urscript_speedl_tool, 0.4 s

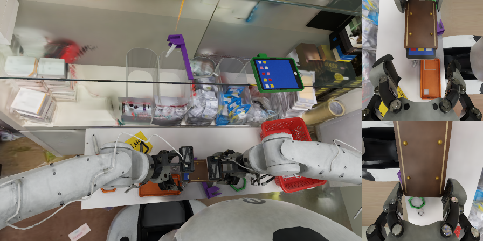R 293 732 112, -37 93 -5, -6 3 100, 81. L 152 704 100, 77 64 5, 7 0 -100, 96. Camera 855, 20 91 36, 98 -22 0

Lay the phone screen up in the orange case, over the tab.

speedl(in_tool([-0.007, -0.002, 0.005, -0.02, -0.07, 0.00]), a=5) # right
rq_move(106) # right
speedl(in_tool([0.001, -0.001, 0.013, 0.00, 0.00, 0.00]), a=5) # left
rq_move(52) # left
